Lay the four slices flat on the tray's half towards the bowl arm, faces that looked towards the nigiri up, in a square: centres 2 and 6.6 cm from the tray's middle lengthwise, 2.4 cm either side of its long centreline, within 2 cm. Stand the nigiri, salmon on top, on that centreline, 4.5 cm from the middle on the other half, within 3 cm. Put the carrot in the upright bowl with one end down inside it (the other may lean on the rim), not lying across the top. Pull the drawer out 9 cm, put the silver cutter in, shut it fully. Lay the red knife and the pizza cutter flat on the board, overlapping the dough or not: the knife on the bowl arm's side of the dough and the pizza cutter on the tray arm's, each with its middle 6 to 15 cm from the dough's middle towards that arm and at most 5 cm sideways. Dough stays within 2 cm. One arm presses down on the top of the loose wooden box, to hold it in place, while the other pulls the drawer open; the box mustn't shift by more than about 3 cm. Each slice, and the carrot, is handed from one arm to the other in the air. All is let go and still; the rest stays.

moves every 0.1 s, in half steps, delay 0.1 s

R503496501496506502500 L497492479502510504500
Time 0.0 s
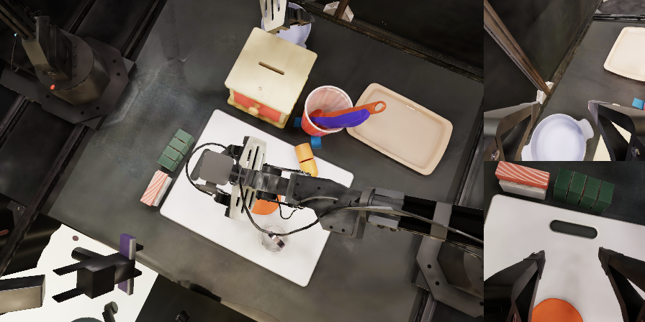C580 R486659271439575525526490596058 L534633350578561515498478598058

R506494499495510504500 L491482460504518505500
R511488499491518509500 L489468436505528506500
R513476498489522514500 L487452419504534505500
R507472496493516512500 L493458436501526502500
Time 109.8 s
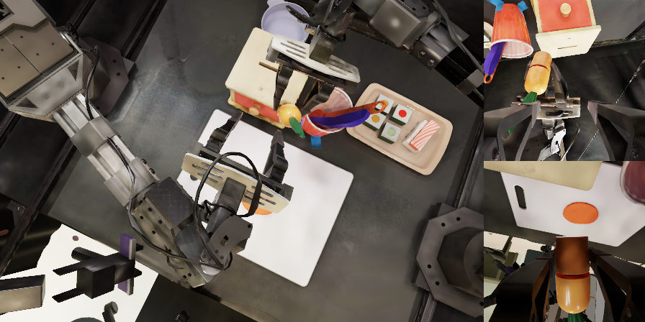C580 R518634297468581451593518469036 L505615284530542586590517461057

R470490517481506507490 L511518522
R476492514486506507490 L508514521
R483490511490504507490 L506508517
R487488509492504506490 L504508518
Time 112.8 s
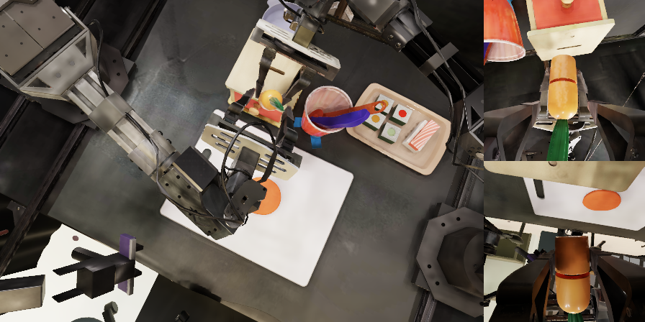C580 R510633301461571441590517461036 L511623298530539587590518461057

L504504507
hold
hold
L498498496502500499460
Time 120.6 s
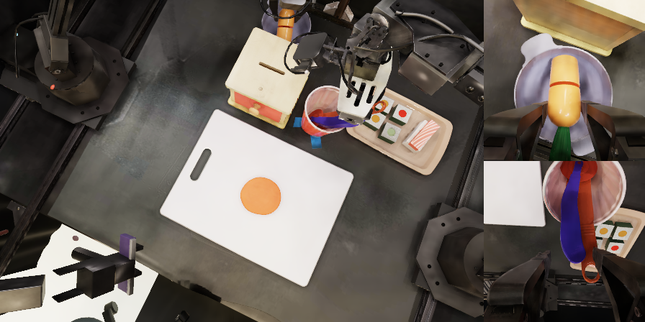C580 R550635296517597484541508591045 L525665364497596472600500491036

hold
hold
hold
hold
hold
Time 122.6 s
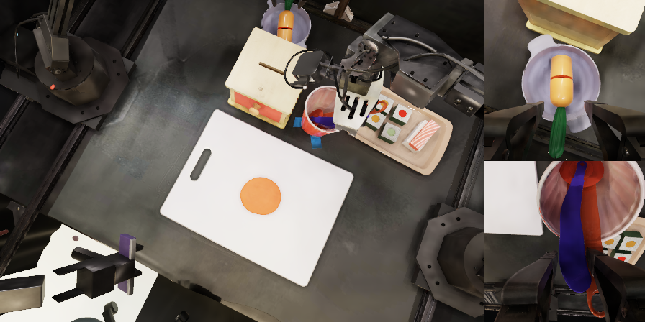C580 R552645295517597484542507591030 L524655368496595470600502492047

R503500501499500498473 L488432448492476488500
R503502501499500498473 L483448433489474487500
R503500501500500500473 L481456425489474487500
R507474496 L485458420489474487500
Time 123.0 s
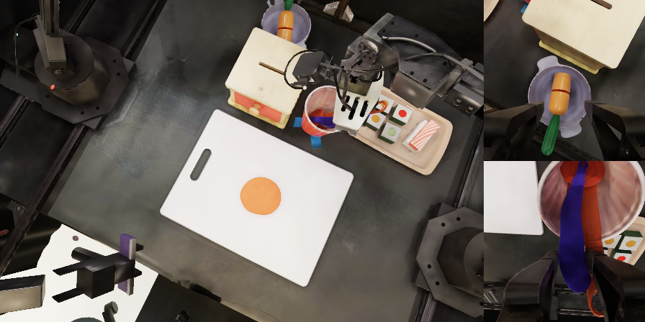C580 R552645295517597484541507591029 L522645360506594466600496507047

R513446494 L485460420490474489500
R517422494503500505490 L489466432491478491500
R516408497508500512490 L492472442491480491500
R514404497510500515490 L492476448492482493500
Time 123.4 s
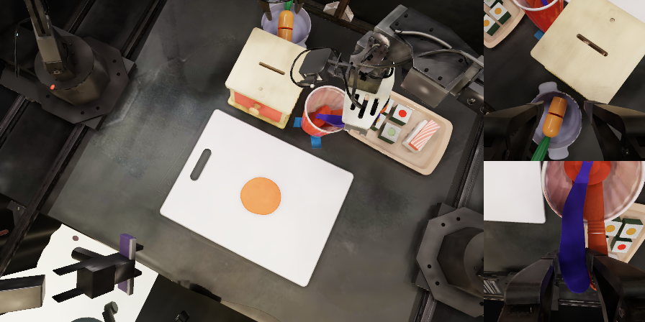C580 R555639293518597483541508591028 L520640349517591462597491522047

R509428500509500513490 L494482465493488495500
R506428495512502521490 L496482460493486495500
R506422486516504528490 L497482453492482493500
R508426485516504528490 L497482453492484493500
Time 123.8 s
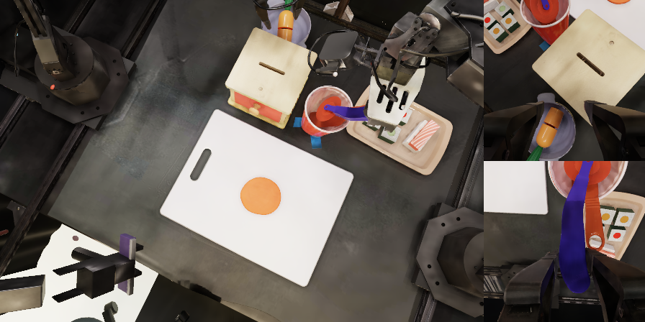C580 R557626292510599488542507591028 L519637343524589460594489532047

R489460468519512526490 L498478445492482493500
R471490450523522524490 L498478441489476492500
R454512438524526522490 L500478440489474492500
R446524435523524520490 L500480442489476492500
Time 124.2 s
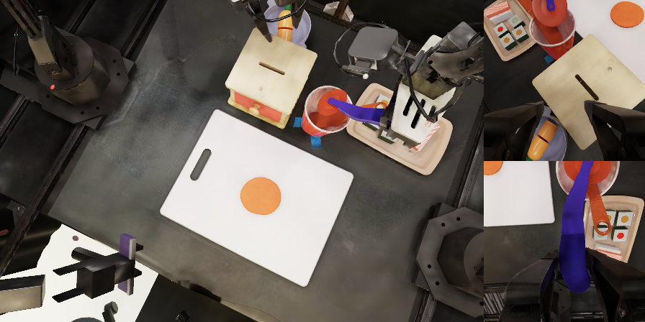C580 R556621286496600500551502586028 L519634334533585460588487545047

R456524450519518515490 L502486454492482493500
R459528453518518514490 L504488458492482493500
R458532451520522514490 L507488454491480491500
R461526457517518512490 L505490460492482493500
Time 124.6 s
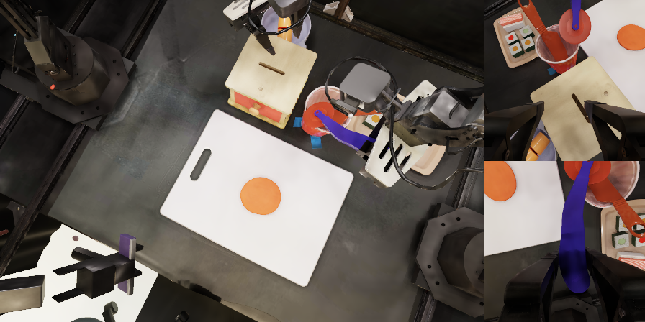C580 R549626276489599513563497578028 L520632327542582460581486556047

R460528455518516514490 L507492456490482494500
R459534453520522514490 L511490454490478494500
R466524463514514511490 L509492464493484495500
R467524460516512510490 L513492463492482493500
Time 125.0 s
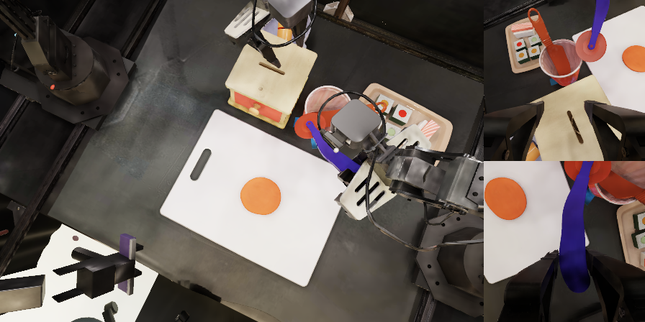C580 R543632268485596524573494568028 L521630320550578462574486566047

R470530461517520512490 L516496461489476492500
R462536450520518513490 L524494455488474490500
R462540450521518512490 L527496451488474490500
R465546452521520512490 L533500457488474490500
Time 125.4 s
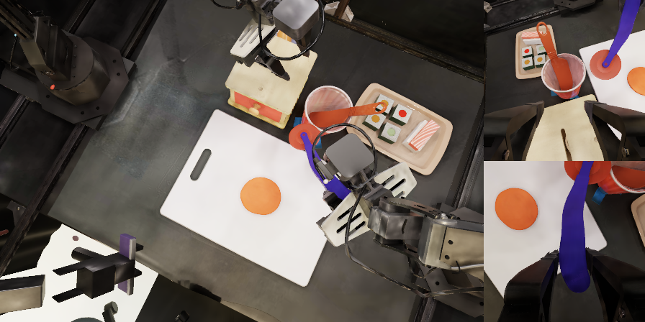C580 R538637261482592536583494556028 L525629314558573465563487577047

R468546453521518512490 L536502460489474492500
R470548452521518512490 L541510465489474492500
R472552451523520511490 L546516466491474491500
R478558451523522511490 L553518472491474491500
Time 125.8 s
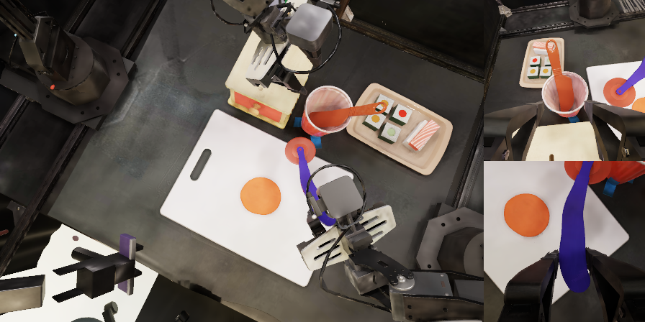C580 R533645252482585550591495541028 L532628308568567470548490587047

R482560451525524510490 L556520473491476491500
R491566455525524510490 L557514479494480492500
R496568460526524512490 L550512484496484491500
R497548470520516508490 L537508489499490494500
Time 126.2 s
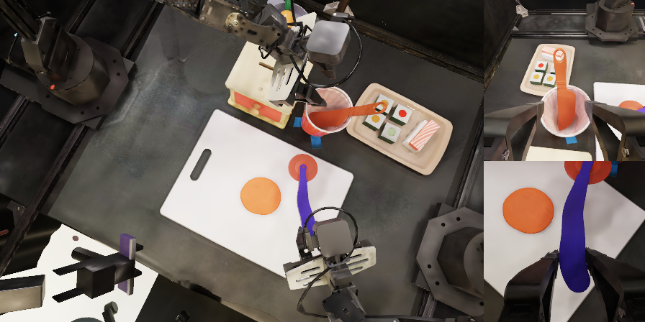C580 R531656244486576564597498524028 L540632304574563477533495594047

R497544481513508505490 L534508488499492494500
R495542489507506505490 L534508488500494496500
R496540491507504505490 L531508487500496496500
R496534491504502505490 L527506487502496495500
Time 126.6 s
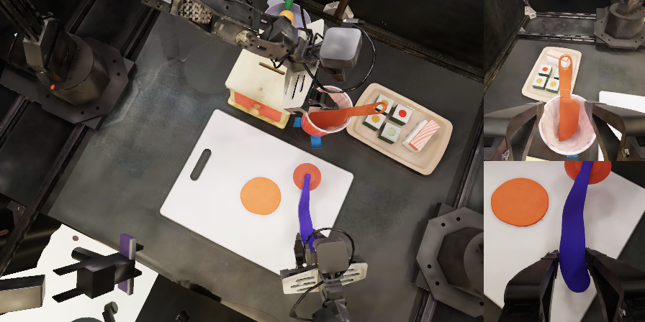C580 R532664242489571570599500516028 L545634304577561481527496596047

R496522493 L519502489
R497520495 L516502488
R498520496 L517504489
R498520496 L517504489
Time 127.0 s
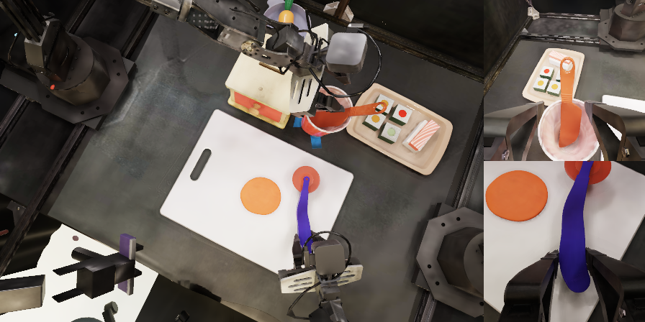C580 R531668241489570571599501514028 L548635303578561483525495597047

R499520498 L517504489
R499518498 L517502489
R499518498 L516506488
R499516498 L514504488
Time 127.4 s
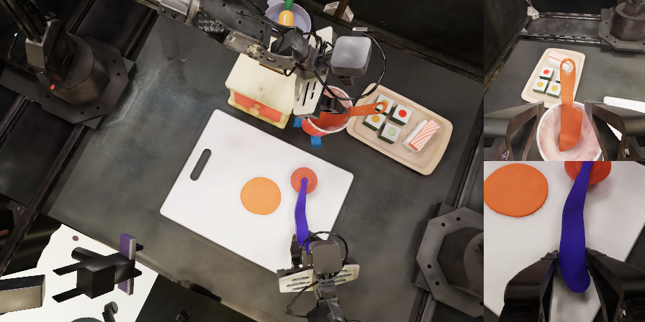C580 R531671241489570571599501515028 L550636303578561483525495597047

R499510498 L511498490
R501506497 L508496489
L506496490
L506496490
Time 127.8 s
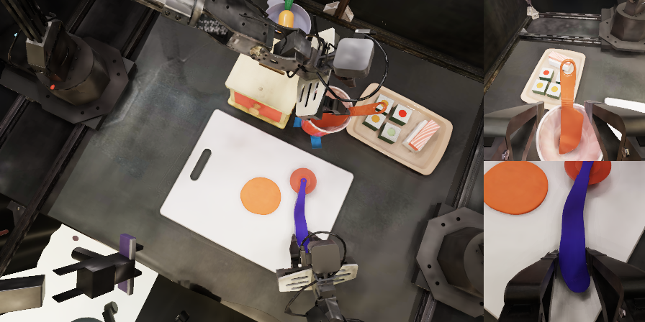C580 R531673241489570571599501515028 L551637303578561483525495597047

L506498490
L503496492
L502498495
hold
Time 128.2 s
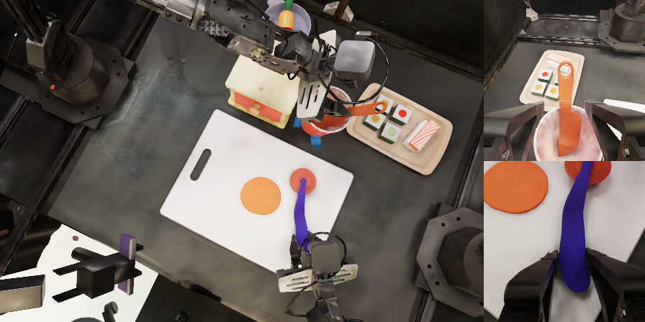C580 R531673240488569571599501515028 L551637302578560483525495597047

hold
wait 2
R500498500502500499514 L500500500
R500500500502500499514 L502502499498502501500
R500500500502500499512 L505504497498504501500
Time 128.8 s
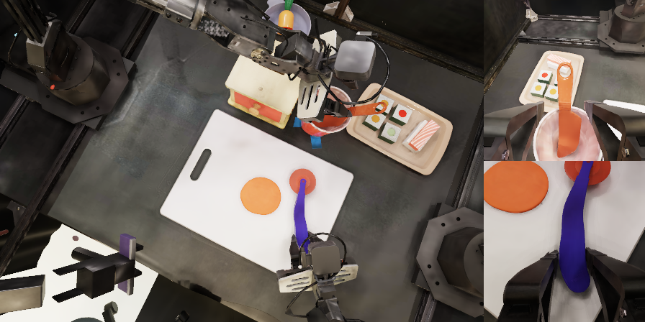C580 R531673240488569571599501516034 L552636301578560483526495597047

L507506501498506501500
R503482483 L511510504497508504500
R507466465 L516512505495508504500
R511442459498500501518 L521516507495506504500
